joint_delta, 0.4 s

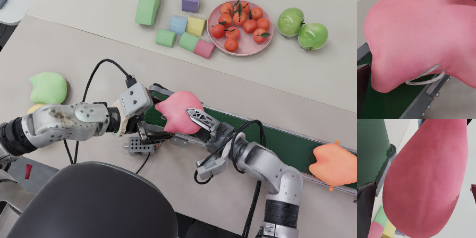R joints -29 -27 6 11 -55 -66 22, 291 -9 143, 32 91 -25, 9 24 97, 66. L joints -27 66 -22 -35 -75 41 1, 271 53 152, 51 -68 -53, -76 -64 11, 81. Camera 73 -52 733, 33 12 -94, 34 -94 0

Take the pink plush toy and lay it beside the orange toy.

R500503501500498502497456 L500500500500500501500490
